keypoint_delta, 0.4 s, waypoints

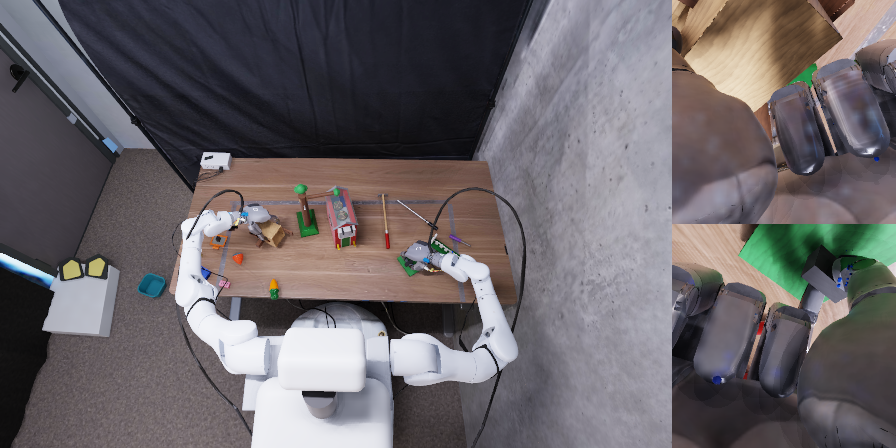R 285 1426 537, -3 100 4, 46 6 -89, 11, tips -52 -152 230, -51 -172 231, -28 -145 135, -6 -146 132, 13 -153 122. L -311 1354 662, 7 99 -8, 48 4 88, 69, tips -79 128 219, -82 213 219, -37 152 123, -16 154 121, 3 162 113. Camera 1455, -2 89 46, 100 2 0

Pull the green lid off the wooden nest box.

R500500500505500490495499510t500500500i500500500 L490507504475498474516504549t500500500i500499500
